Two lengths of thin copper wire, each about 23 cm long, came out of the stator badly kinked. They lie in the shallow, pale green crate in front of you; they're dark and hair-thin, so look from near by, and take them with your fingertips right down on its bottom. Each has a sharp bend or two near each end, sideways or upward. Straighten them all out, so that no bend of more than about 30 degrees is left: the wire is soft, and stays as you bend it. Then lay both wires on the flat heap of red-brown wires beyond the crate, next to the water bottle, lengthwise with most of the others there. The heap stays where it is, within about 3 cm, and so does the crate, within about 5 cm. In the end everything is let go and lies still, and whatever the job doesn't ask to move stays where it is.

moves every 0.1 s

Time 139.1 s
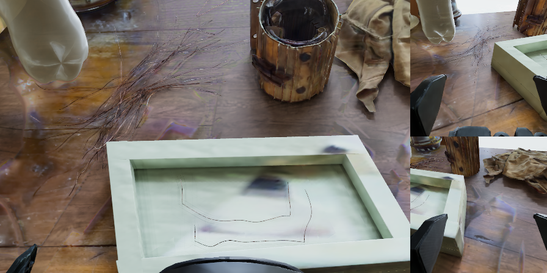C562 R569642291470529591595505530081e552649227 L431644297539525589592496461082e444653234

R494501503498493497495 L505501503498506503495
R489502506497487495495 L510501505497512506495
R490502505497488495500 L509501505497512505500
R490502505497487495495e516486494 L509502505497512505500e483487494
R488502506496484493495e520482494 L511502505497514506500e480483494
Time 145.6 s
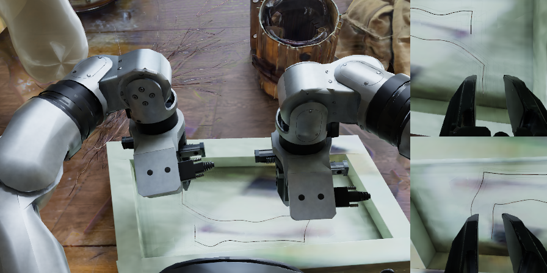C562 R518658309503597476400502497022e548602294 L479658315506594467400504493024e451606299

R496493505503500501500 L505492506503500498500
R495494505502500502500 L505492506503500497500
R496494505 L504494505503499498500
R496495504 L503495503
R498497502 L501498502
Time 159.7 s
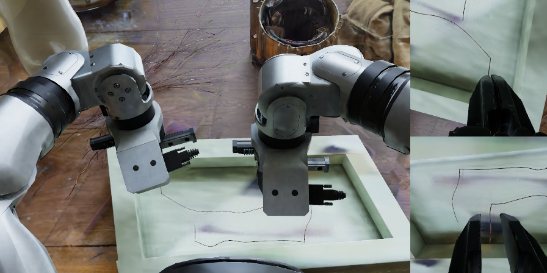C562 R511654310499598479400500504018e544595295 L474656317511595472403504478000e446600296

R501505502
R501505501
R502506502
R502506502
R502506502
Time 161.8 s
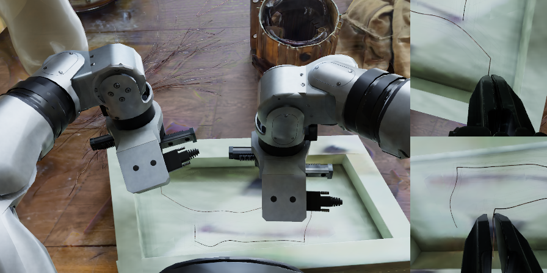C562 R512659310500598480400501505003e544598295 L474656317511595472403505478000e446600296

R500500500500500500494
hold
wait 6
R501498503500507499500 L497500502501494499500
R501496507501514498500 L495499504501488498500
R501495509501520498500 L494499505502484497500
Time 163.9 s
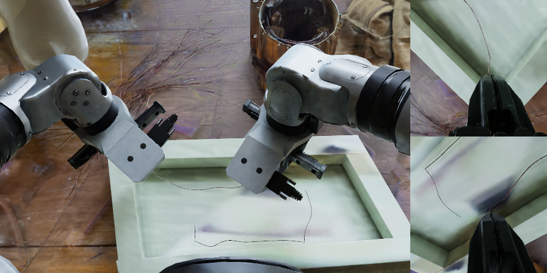C562 R511656318492599488420500560000e546593294 L470654321530595489426516434000e436597289

R502500505502514500500 L495502503501488499500
R502500505502514500500e505502499 L495502502501487500500
R502500506501514500500e505504499 L495503502500487500500
R502499506502515501500 L495502503500487499500
R501499507503514501500 L495502503501487499500
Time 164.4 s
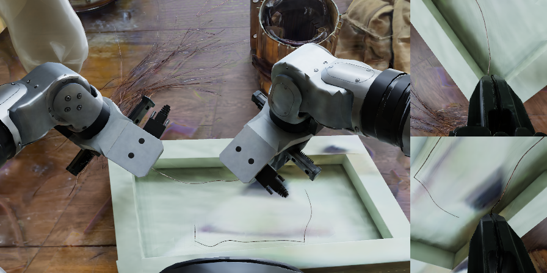C562 R511655320488599494435497576000e547593293 L469654323534594497440519422000e434596286

R501500506502515501500 L494503502501487500500
R501500506502516501500 L494503503501487500500
R502500506502515501500 L494503503500487500500
R501500506502515502500 L494502503500487499500
R501499507503516502500 L494502503501486499500e493504493
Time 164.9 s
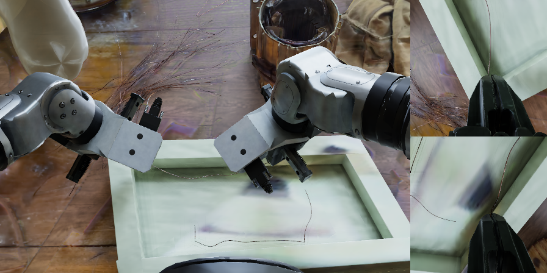C562 R510655322485599499451493587000e548593293 L468654324536593505455522413000e432595283

R501500507503516502500 L494503503501487499500
R502500505502511501500 L496502502501491500500
R503499504501506500500 L497502502500496501500
R503499503 L497502501
R503499503 L497502501
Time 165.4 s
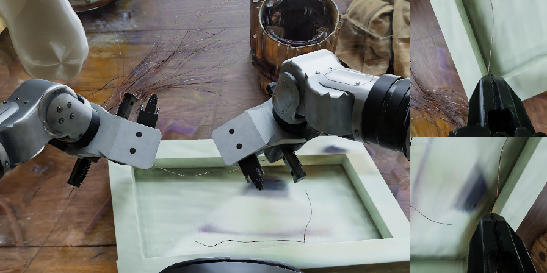C562 R510656323483599501460492591000e548593293 L467654324536593508462523410000e430596282

R503499503 L497502501
R502500503 L497502501
R502500502 L497502501
R502500502 L497502501
R502500501 L497502500
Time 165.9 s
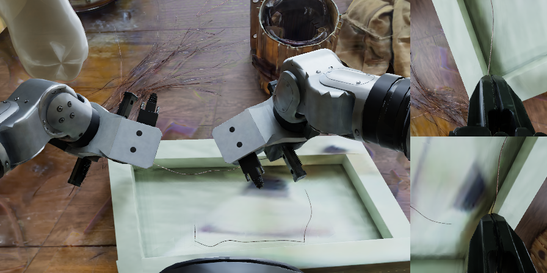C562 R510655323483599502461491592000e548593293 L467654325536593509463523410000e430596282

R502500501 L497502500
R501500501500501500522 L497502500
R501500501500501500522 L497502500
R498500501501499500514
R495500499 L504500499
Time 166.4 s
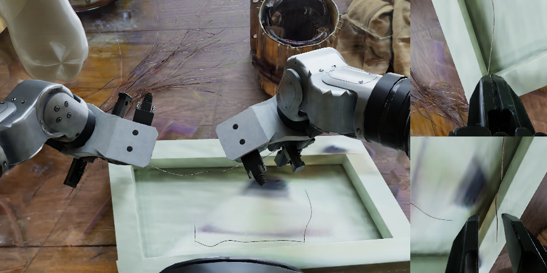C562 R512655324485599502464492593021e548593293 L465655325535593508465521409000e430596282

R497494499 L500500499
R499488499 L496500499
R499485498 L494500499
R499485498 L489499500
R498485498 L486498500
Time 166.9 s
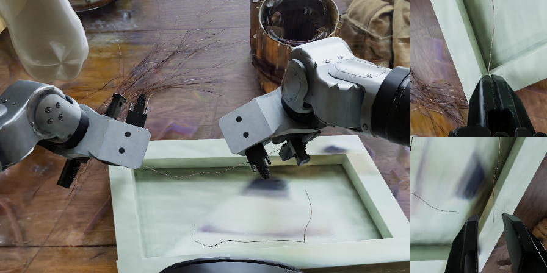C562 R513651324486599503464492593021e549590291 L463655324535593508464522409000e429596281

R498485498 L484498500
R496489498 L489499500
R496495495500495502500 L490500504500497501500
R497499492499492501500 L489500508500494501500
R498501491499490501500 L487501511500491501500
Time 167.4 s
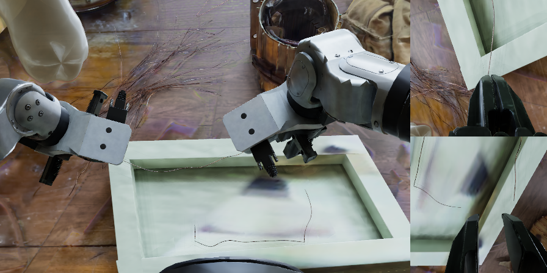C562 R514648323485599501460492592021e550589290 L457654326534594510467522408000e428597280

R498502491499489500500 L487501512500490500500
R500503491499489500500 L489500512500490499500
R499503493499492500500 L493500508501493499500
R500503493500492500500 L493500508501493500500
R500503493500492499500 L492500509500492500500
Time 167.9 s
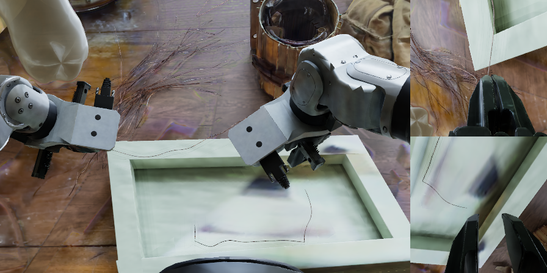C562 R515649320484599499451493587021e552589289 L453655330531594515478522405000e429598281

R501504491499490499500 L489500512500491500500
R501505490499490499500 L488500513500490499500
R501504490499489500500 L488500512501490499500
R500503493499492500500 L492499508501493499500
R500503493499492500500 L493499509501493499500
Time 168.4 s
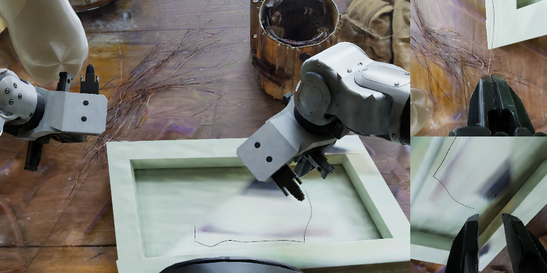C562 R516650317485599496442495581021e554589288 L448655334528594519488523403000e429598282

R500504492499491499500 L492499511500492500500
R501505490499490499500 L489499513501490500500
R501505490499490499500e505507500 L488499513501490500500
R501505490498490500500e506507500 L488499513501490499500
R498501494500492501500 L493498509501493499500
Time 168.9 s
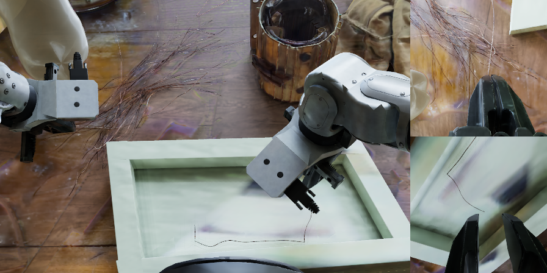C562 R518652314487599492433498575021e556592288 L443656339524594522501523403000e431600285

R497500495500491501500 L492499509501493499500
R498502493500490500500 L491501510501492499500
R499503491499489500500 L488502512501490499500
R500504490499489500500 L488501513502490500500
R501505490499490500500 L488501513502490500500
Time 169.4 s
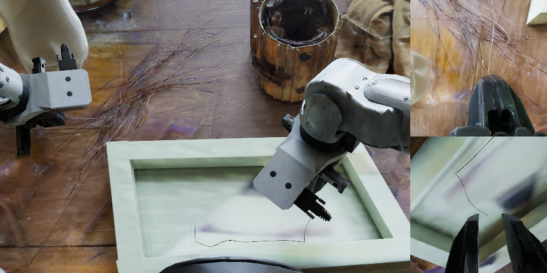C562 R518653311489599490425498566021e557592288 L439658343521594525512523403000e433602287

R500504492499492500500 L492500510501493499500
R500504492499492500500 L493503508501493499500
R500505492499492500500 L494507508501494499500
R500506491498491500500 L494510508502493500500
R500506491498491500500 L493509508502493500500
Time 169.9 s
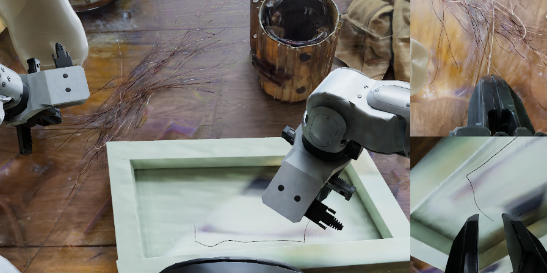C562 R520654309490599488419499559021e558593287 L436662346518594527520524405000e434606289

R500505491499491500500 L493507508502494500500e502512503
R500505492499492500500 L493507507502494499500
R500504493499493500500 L493503507502496500500
R499504493499494500500 L496502505502497500500
R499504493499494501500 L497504503
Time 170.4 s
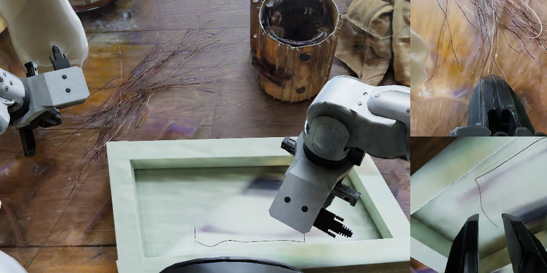C562 R520656307492599486415500552021e558593287 L434666348517594529526524407000e435610291

R499504493499494501500 L498506502
R499504494499494500500 L498506502
R499503494499495500500 L498504502
R499503494499495500500 L499503502
R499503494499495501500 L499503502
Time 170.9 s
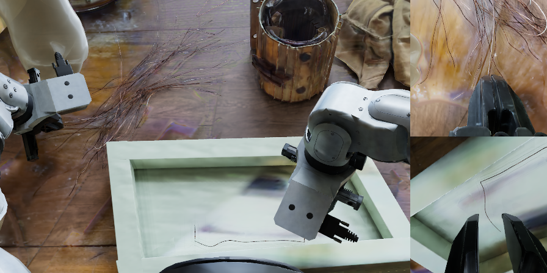C562 R521657305493599486413501549021e558594287 L434669348517594529526525407000e436612291

R499503495499495501500 L499503502
R498503494499495500500 L499503502
R498503494499496500500 L499503502501498500500
R498503494498496500500 L499503502
R498503495499496501500 L499503501
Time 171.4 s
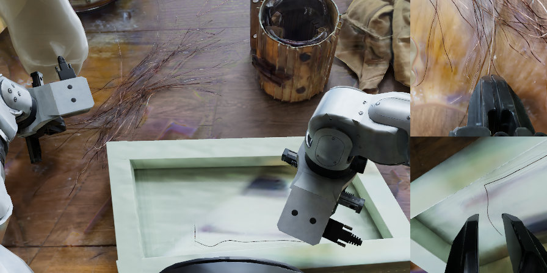C562 R521658304493599485411501545021e559594287 L434672348516594530526525407000e437614291

R499503495499495501500 L499504501
R499503495499495500500 L498503501
R499503495499495500500 L498503502
R498503495499496500500 L498502502
R498502495499497501500 L499500502
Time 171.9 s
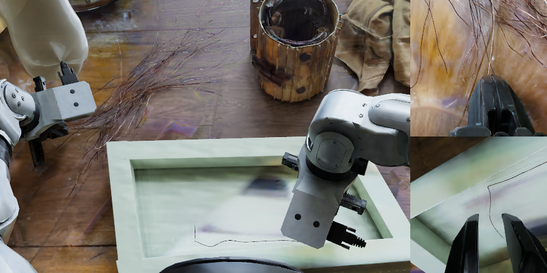C562 R522658304494599484409501542021e559595287 L434674348516594529526525407000e437616292

R498501496499497501500e502505501 L498498502
R497501496 L499498501
R496500497 L499498501
R497499499 L499498501
R498500499 L499498501
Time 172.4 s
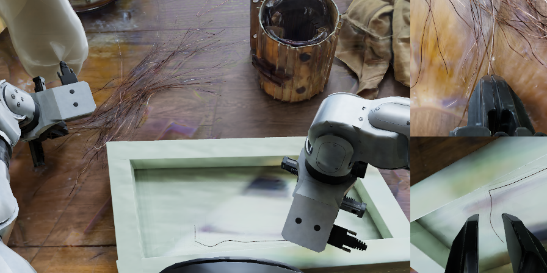C562 R522659303494598483408501540021e559596287 L434674348517594530527525407000e437616292

L498498501
L499498501
hold
hold
hold
hold
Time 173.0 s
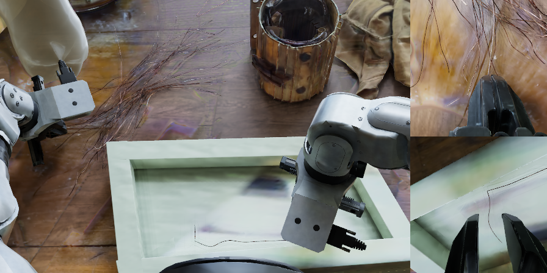C562 R521659303494598484408501540021e559596287 L434674348516594530527525407000e437616292

L500500500500500500522
L500500500500500500522
L500500500500500500514
hold
hold
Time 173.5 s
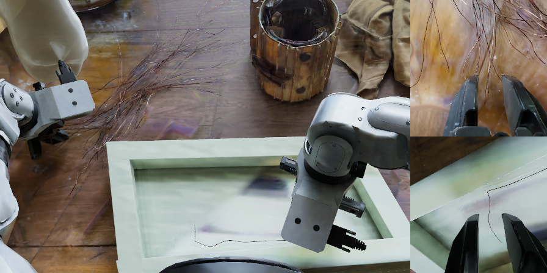C562 R521659303494598483408501540021e559596287 L434674348516594530527525407021e437615291

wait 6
L502482494499504500500
L504464488498508500500
L511464481496516501500
L518476478493521502500
L520482479493524502500
